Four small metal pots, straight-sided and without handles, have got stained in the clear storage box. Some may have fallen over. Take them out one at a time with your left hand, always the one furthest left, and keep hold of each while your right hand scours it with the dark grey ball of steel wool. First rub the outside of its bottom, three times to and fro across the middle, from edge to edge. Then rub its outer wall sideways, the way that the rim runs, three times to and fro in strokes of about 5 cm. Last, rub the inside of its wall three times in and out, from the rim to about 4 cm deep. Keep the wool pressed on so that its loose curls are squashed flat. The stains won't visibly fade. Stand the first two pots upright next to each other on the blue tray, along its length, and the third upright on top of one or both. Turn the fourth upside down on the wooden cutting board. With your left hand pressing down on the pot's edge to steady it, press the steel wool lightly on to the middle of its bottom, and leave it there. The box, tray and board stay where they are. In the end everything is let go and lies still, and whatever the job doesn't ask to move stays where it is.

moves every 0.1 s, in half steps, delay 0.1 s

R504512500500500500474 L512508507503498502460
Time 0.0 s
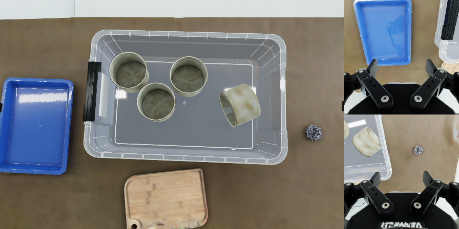C584 R595629266496600492599503484088e597582154 L390633269503600497600496492088e391583153

R510522499497500501474 L527514514507496504460
R517544499497500501475 L549528527513492505460
R524560498495500501489 L564540533518488508460
R526558499 L559538526517488510476
R528560500 L558540523518486513483
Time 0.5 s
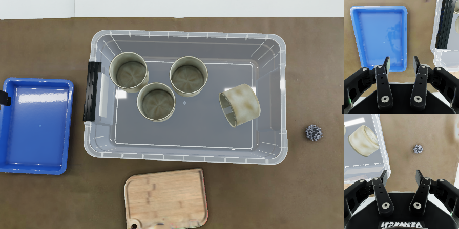C584 R596634265496599490599503484062e597582154 L397636274503600503600497495041e392583153

R528562500496500502500 L559538521520486514495
R529566498 L565540524522484513500
R523552497 L547530514519488511500
R523554497498498503500 L547530514519488511500
R523556497496498502500 L550530518521488512500
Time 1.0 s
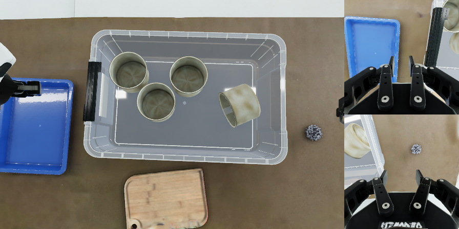C584 R600645265495599487599502483062e598582155 L410644281497599513600502502030e394583153

R527564497 L558534523523486512500
R523552500 L549528515520488509500
R523556500498500503500 L552532519520488509500
R524558498496500502500 L552534526522488510500
R526564499 L563540535524486510500
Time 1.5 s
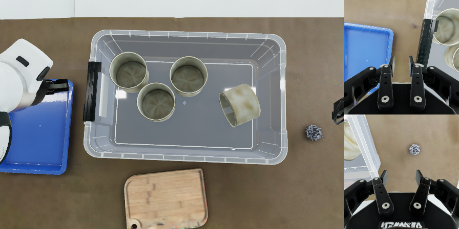C584 R604656264495598483598503483062e598583156 L422651286491596525599507511030e396583153

R522552502 L553534529519490507500
R523556500496498502500 L557538534519490507500
R524558498 L557538538521488508500
R528566500496498502500 L566542541524486507500
R523554500 L557534534520490505500
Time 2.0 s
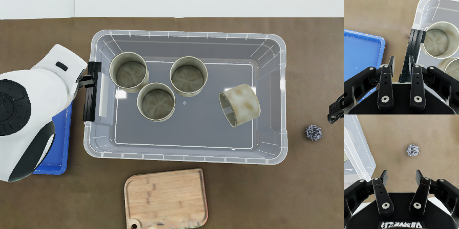C584 R607665263494598480598503482062e599583159 L432657291485593535598509518030e398584156

R523556500496500502500 L560536536520490505500
R525558501 L561536538523490504500
R528564500496498502500 L570538543525488505500
R523552500 L558530536521492503500
R523556500 L562532541521492503500
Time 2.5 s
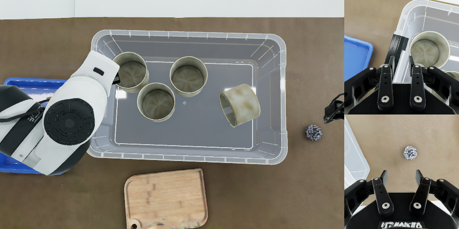C584 R611676263493597477598503482062e600585162 L443665296480587545596509526030e401587162

R523558500497500501500 L565530548524490503500
R526566499496500502500 L574534555526488504500
R523554500 L563526547520492502500
R523556500 L566530550522492502500
R522560502496498502500 L564532557524490503500
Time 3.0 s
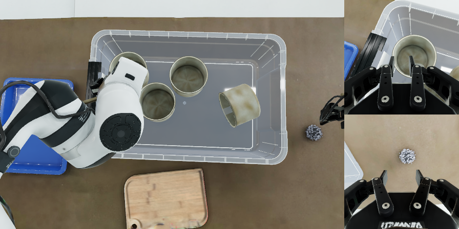C584 R615687262492596474598503481062e602587167 L455673301475580554594507532030e406592170

R523566500 L569534560528490503500
R521554501 L561528550522492502500
R518552501497498501500 L555530549520492502500
R513546501 L544524547520492502500
R512542503 L535518546520492505500
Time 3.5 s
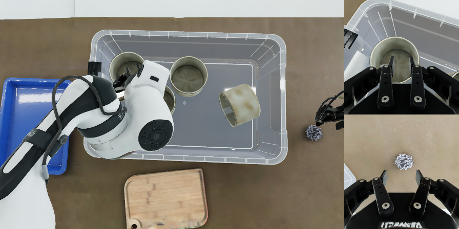C584 R617696262491595471598503481062e603589171 L465680307473574561593504536030e412597177

R512538503499498502500 L532516540519492504500
R512532500 L526510534516492505500
R512526500 L518508532514494504500
R511522502 L510504529514494504500
R508520502 L505504526513494505500
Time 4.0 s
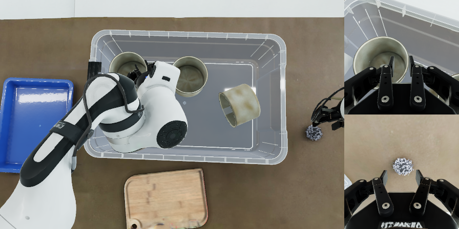C584 R618703262491595470598503481062e603591174 L470685311471570566592501539030e416602182

R508520502500500500500 L505504524511494504500
R508520502 L505506524511496504500
R508522502 L506506525512496503500
R508516502 L504502521511496504500
R508512502 L506496517510496503500
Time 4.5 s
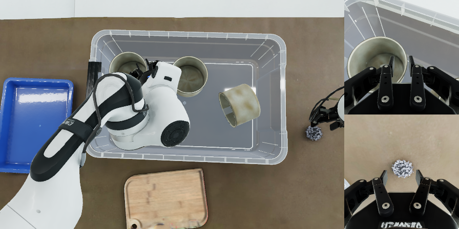C584 R618705262491595469598503481062e604591175 L470688313469568567591501541030e417604184

R508508502 L507492516510498503500
R508506502 L504488516510498503500
R508504502 L503488515510498503500
R506504501 L504488514508498502500
R504504500 L503492511505498503500
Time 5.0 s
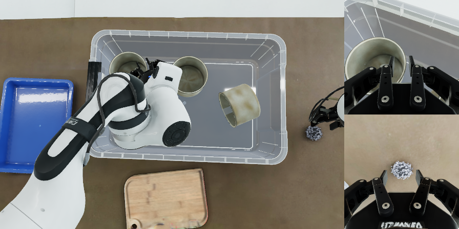C584 R618706262491595469598503481062e604592175 L471687314469566568591500541030e418605184

L503496506
L501500505
hold
hold
hold
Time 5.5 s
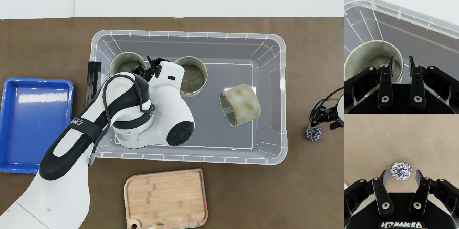C584 R619706262491595470598503481062e604592175 L471687315468565569591501542030e419606184

hold
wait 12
R495498492506500497500
R493496484513500494500
R491504476518500492500 L497510501
R487508467521500489500 L495522504
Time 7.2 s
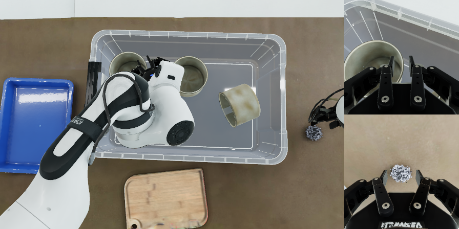C584 R619708263492596474598503481062e604591174 L471687315468564569591501542030e420606185

R486514464518498490500 L491538511
R487516467512500491500 L491550515
R490516473509500493500 L492554518
R492516482504502493500 L498550520
R494514487503502495500 L502540520
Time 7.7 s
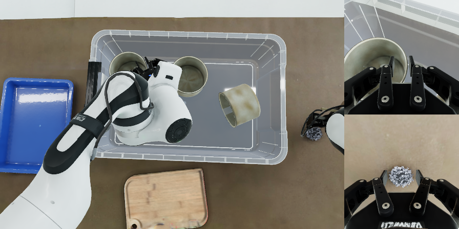C584 R618713260495598482598502483062e603588170 L469693316466565568590503543030e420608186

R494512490501502494500 L506530522503502495500
R493512491 L507520520503502495500
R494512494 L509512519505504496500
R494512494 L510508518505504496500
R495512497 L511508516
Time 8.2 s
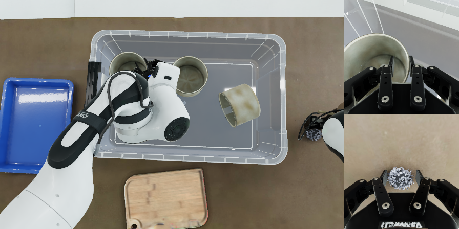C584 R618716259495598483599502483062e603588170 L468696317466565568590502543030e420609188

R495512497 L511508513
R496512500 L511508513
R496512500 L507508511
R496510500 L506506510
R496508500 L504502505
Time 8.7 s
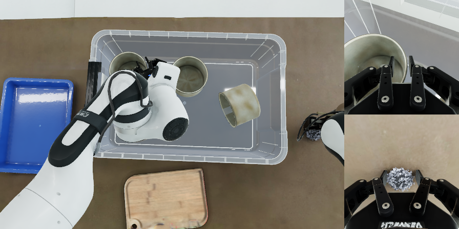C584 R618717259495598483599502483062e603588170 L469697318468565569591500542030e420610188

R496508500 L503500502
R496508500
R496508500
R496506500
R496506500
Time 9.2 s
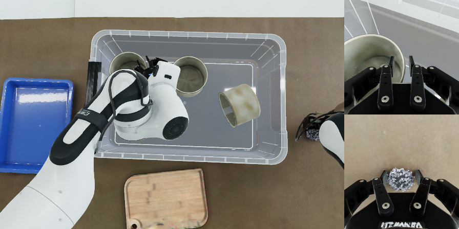C584 R618717259497598483598500482062e602588170 L469697319468564570591500541030e420610189

R496506500
R497506498
R497506498
R498500499 L498498499499498502470
R498494499 L498498499499498502470
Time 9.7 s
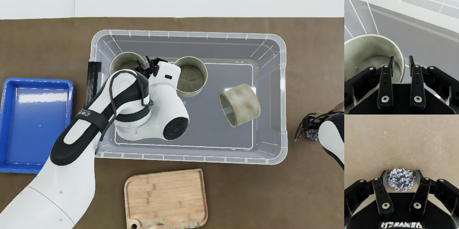C584 R618717259497598483598500482062e602588170 L470697319468564570591500541029e421610189

R498488499 L498498499499498502471
R498484499 L498500499499498502488
R498486499 L497500498499498502493
R498486499 L498500499499500502493
R498486499 L498500499497500501493
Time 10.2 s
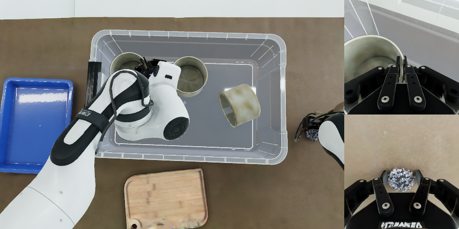C584 R618717259497598483598500482062e602588170 L470697319468564570591500542008e421610189

R498486499
R498486499
R498486499
R499486497
R501486498
R504488498
R504488498
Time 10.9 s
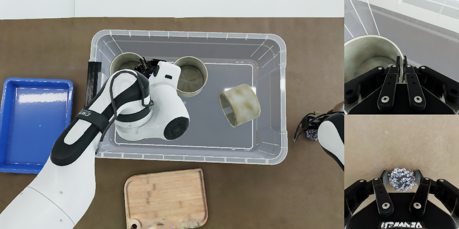C584 R617717259497598482598500482062e602588170 L469697319468564570591501542008e421610189

R503488499
R503490499
R504492498
R502496497
R502500497
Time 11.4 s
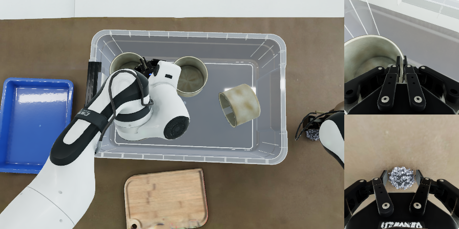C584 R617715259497598482598500482062e602588170 L469697319468565569591501542008e421610189

R502502497
R502502497
R502502497
R499502497
R499502497
R499502497
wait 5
R499500502502500501460 L500496500
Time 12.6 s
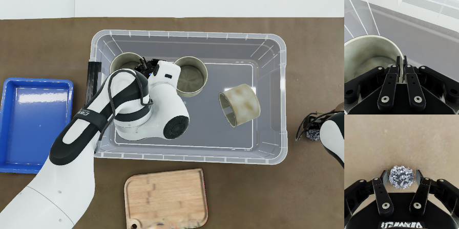C584 R618715259497598482598500482062e602588169 L469697319468565569591501542008e420610189

R499500502502500501460 L500490500498504499493
R499500502502500501460 L501476498494510499493
R499500502502500501460 L501460498491518499493
R499502502502500501467 L503436495485528498493
R499502502502500501467 L502416489483536497493
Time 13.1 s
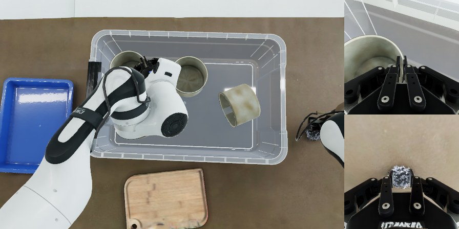C584 R618715258497598482598500482033e602588169 L470695319471568568593503537008e419610189

R499496502501500503467 L506398478482542499493
R499492502 L508394467483546497493
R497492501 L505422461488536497493
R495476501499504506490 L508428447489538498493
R493460500497508510490 L516432437489542498493
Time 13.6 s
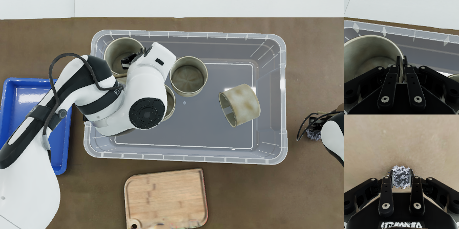C584 R618715259497598483598500481033e602588168 L473677319490576564599504510008e410602185

R488436500494512515490 L525426426488550497493
R486414504492516518490 L526418420490552497493
R476398509490518522490 L525418415495554497493
R466392515488520523490 L525424410498554496493
R453394516486520524490 L527432407500554496493
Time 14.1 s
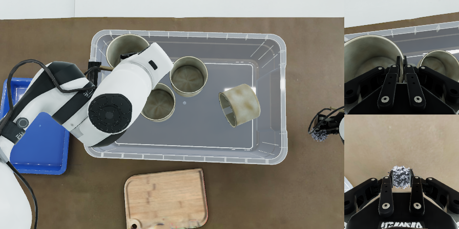C584 R615703258486597481596508472033e602586165 L481664311512581557598500479007e405596179

R445400519484522523490 L528436405502552497493
R438406522484524523490 L530440406508552495493
R435410524482524522490 L530444406510550494493
R435414524482522522490 L528450410515548495493
R435418524481520521490 L523456414516544496493
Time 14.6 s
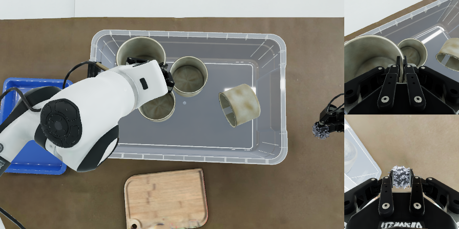C584 R605684259469592477589519458033e602585163 L491651297539579547583493444007e400590170

R447440522484516516490 L508470431514530499493
R446444524484514516490 L508472435517526499493
R443444526481516517490 L512470433518528497493
R451456524482512515490 L506478443517522499493
R449452528482514515490 L508478440520524498493
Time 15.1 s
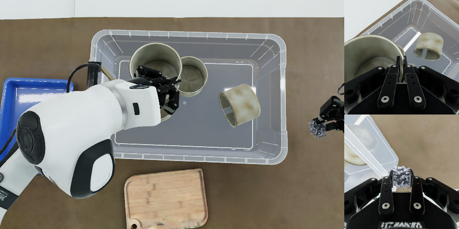C584 R595670260457586474581525448033e602585163 L499642285556572539564492423007e400586161

R443450529481514517490 L510476436521526496493
R450458529482512515490 L503484444517520499493
R446454528479512516490 L504484438519520500493
R439450529478512517490 L508480431520524498493
R449460528480510514490 L503486439519520500493
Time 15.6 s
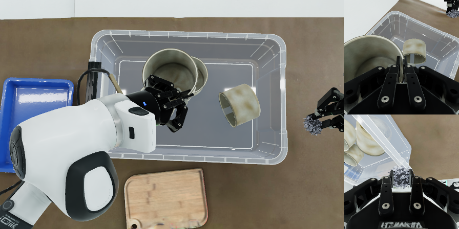C584 R586660262447580472574528439033e602586165 L506636276570563534546497411007e402584153

R444456527480510514490 L508484435521520496493
R438452526476512516490 L513484431522522494493
R446460524480510514490 L505490440521516496493
R442458524477510515490 L506488439522516494493
R434456521476510516490 L509486433525518494493
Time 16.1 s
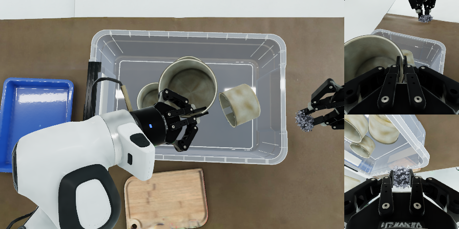C584 R574649264437571470565529430033e602587168 L514629264581551528528508404007e404583146

R444464520478508513490 L502490441522516494493
R436466518478508513490 L505490436523516493493
R425468516476508516490 L507488432527516490493
R434476514478506513490 L502494441523512493493
R427488506477506515490 L504496438524512491493
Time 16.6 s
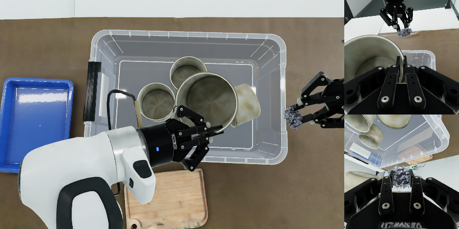C584 R564642264429563469558527423033e602588169 L521625255589540522515520403007e405583141

R426498500477506515490 L504498438524512491493
R430506496477506515490 L502500441524510491493
R439516494478504513490 L499506446520508493493
R447522495482506510490 L493510452517504494493
R455524497485506510490 L489512459515502495493
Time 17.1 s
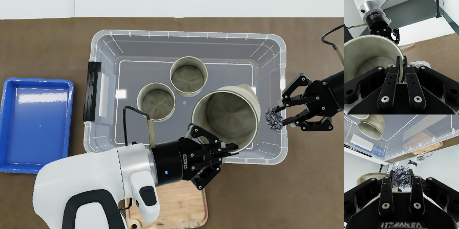C584 R551640262423553465553523418033e601588169 L528622244595527516507535406007e406582137

R460522497487506506490 L485514466511502497493
R466518499488504505490 L482516471508500498493
R469512501490504506490 L478518478507498500493
R472510500491504504490 L478524482507498500493
R472512500491504504490 L476528481507498500493
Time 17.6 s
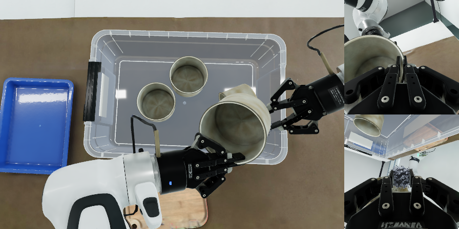C584 R547643261421549464551521417033e600588169 L531622241597521515505541409007e406582136

R472512500491504504490 L477528484505498499493
R472510500492504505490 L476528486
R478508501494504503490 L475524487
R483506501495504501490 L476520490
R486502504 L476518490
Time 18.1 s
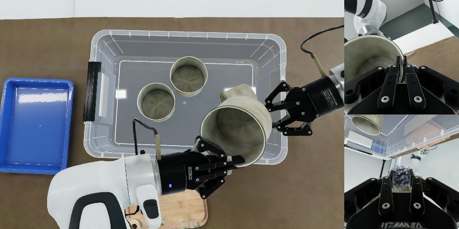C584 R545645260419546463550520415033e600588169 L531624239597518514505544410007e406582136

R486500504 L475516492
R486500504 L475516492
R486500504 L477514491
R489500503 L483508490
R495500501 L491504492
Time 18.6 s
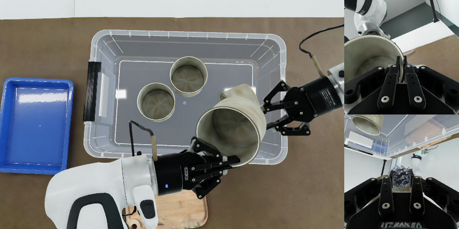C584 R544645260419546464549519415033e599588169 L529625239597519515506543410007e405582134

L496500495
hold
hold
L502500504
L502500504
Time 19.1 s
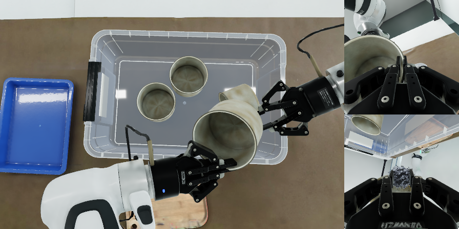C584 R543645260419546464548518414033e599588169 L527625238597520516506544411007e405582131

L505502503
L505502503
L505502503
L505502503
L505502503
L505502503
L505502503
L505502503
L505500503
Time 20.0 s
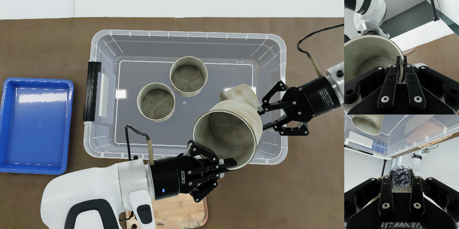C584 R543645260419546464548518414033e599588169 L527626238597520516506543410007e405582132

L503500502
L503498502
L503496502
L502494504
L501496503
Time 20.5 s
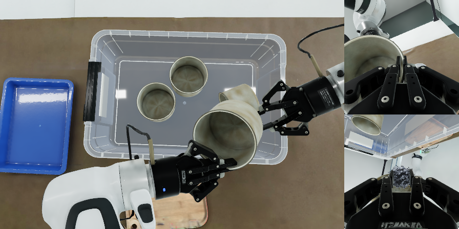C584 R543645260419546464548518414033e599588169 L528626238597520516506543410007e405582132

hold
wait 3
R495488492 L499504502504502505493
R490478485 L501504503505504508493
R488470481 L501506503506506510493
R488468477 L500506504504506509493
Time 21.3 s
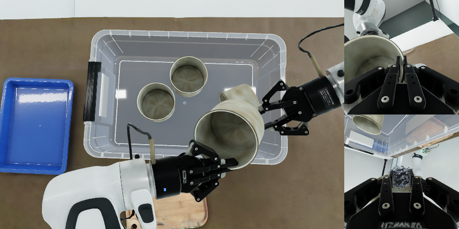C584 R543644260418545464548519414033e599588169 L528626238597521515505544410007e405582133

R488466472 L499506506502504508493
R490468471 L500506504500504507493
R491470472 L500504504499504509493
R492472470 L501504503499504509493
R491474469 L501504503499504509493
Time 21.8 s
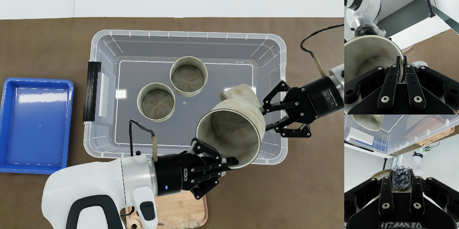C584 R542640259418545464548519414033e599587167 L528626239596524513500547412007e405582134

R491478472 L499504502499502506493
R491482472 L499504502497502505493
R492484474 L497506501
R492486474 L497508501
R491486476 L497508501
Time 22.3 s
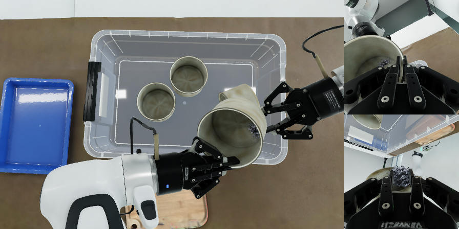C584 R542639258418545464548519414033e599586166 L529626239596526512498547412007e405582135

R491484476 L497508501
R491484476 L497508501
R493484477 L500508500
R492486479 L500506500
R493488484 L501508498
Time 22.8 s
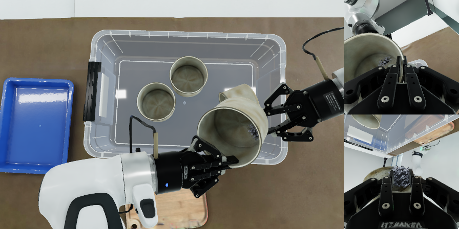C584 R542638257418545464548519414033e599586165 L528626239596527511497546411007e405582135

R493492489 L502508497
R493494491 L502510497
R493494491 L502510497
R493494491 L502510497
R499494490 L502510497
R505494487 L502510497
R480500502 L502510497
R455504517 L501510498
R451506520 L501510498
R430510533 L502510497
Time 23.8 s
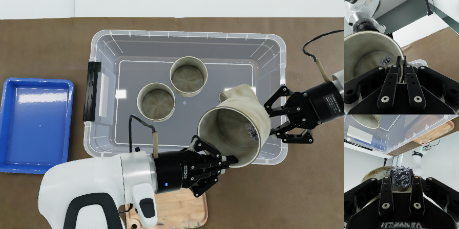C584 R541638256418546465547518414033e598586164 L528625240596527512498546411006e405582135

R414512544 L505510491
R406510553498496503490 L506512490
R396508562497494505490 L506512490
R393504567499494506490 L507514488
R395500568498496508490 L507514488
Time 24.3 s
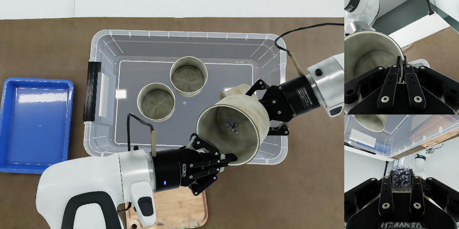C584 R528643262420548466547518414033e596588169 L527625241596527512498547412006e405582135

R443488538498496508490 L508516486
R490474508498496508490 L509516485
R527464486498496508490 L509516485
R553458469499498506490 L509516485
R572456457500498507490 L506516490
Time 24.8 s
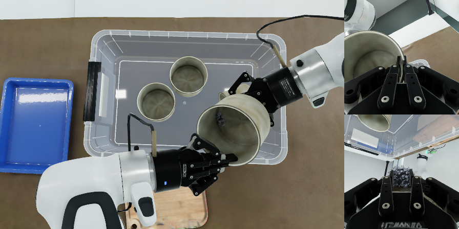C584 R526643265419547464548517414033e596590172 L528625240596527512498547412006e405582135

R575460447501498505490 L502516492
R578466442503498506490 L501516494
R578472439502496504490 L501514494
R574476437502496504490 L500514496
R526488469503496502490 L499512497
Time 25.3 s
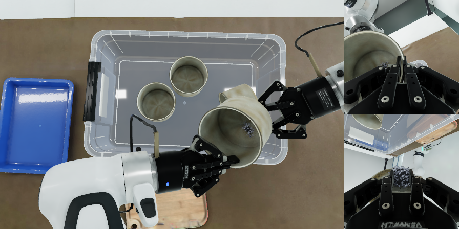C584 R541637257418545465547517413033e598586166 L529625239596527511497546412006e405582136

R479502497503494502490 L499512497
R442512519503494499490 L498510496
R419518536502492501490 L498510496
R401520546502492501490 L500510496
R397514553499492502490 L502510492
